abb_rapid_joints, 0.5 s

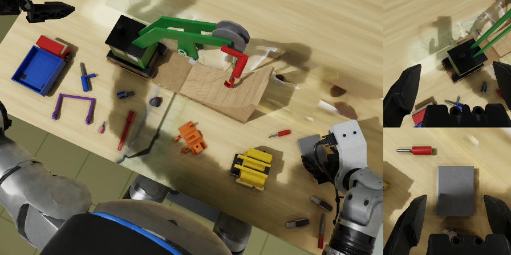R joints -19 -40 5 8 -4 47 62, 305 -227 44, 39 36 -84, 65 -76 -3, 68. L joints -43 84 2 32 -17 48 -85, 309 346 265, 69 -41 -60, -47 -88 6, 84. Camera 107 -5 712, 19 9 -98, 43 -90 0
T_ROB_R: MoveAbsJ [-19.5,-39.8,5.0,8.2,-3.7,47.3,61.5], vmax, fine, tool0;
T_ROB_R: g_MoveTo 67.6;
T_ROB_L: MoveAbsJ [-42.7,83.7,2.3,31.6,-17.2,48.3,-84.8], vmax, fine, tool0;
T_ROB_L: g_MoveTo 84.0;

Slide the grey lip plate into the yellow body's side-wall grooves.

T_ROB_R: MoveAbsJ [-21.7,-37.7,6.7,12.5,-4.9,45.5,60.2], vmax, fine, tool0;
